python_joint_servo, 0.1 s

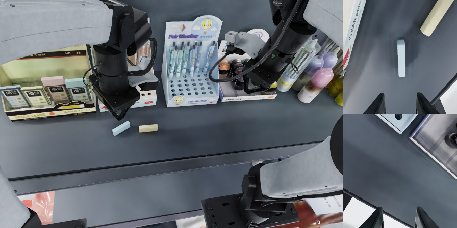R joints -13 78 65 -69 -3 -51, 248 -277 143, 16 2 -99, 62 -78 8, 29. L joints -37 102 76 -66 -1 24, 251 43 85, -1 4 -100, -87 -48 -1, 29. Camera -91 15 554, 55 -17 -82, -18 -98 9
right.servo_j([-0.228, 1.357, 1.138, -1.201, -0.054, -0.893])
right.gripper.move(0.029)
left.servo_j([-0.653, 1.772, 1.328, -1.157, -0.021, 0.414])
left.gripper.move(0.029)

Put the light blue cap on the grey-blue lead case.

right.gripper.move(0.030)
left.servo_j([-0.659, 1.779, 1.310, -1.125, -0.021, 0.391])
left.gripper.move(0.030)
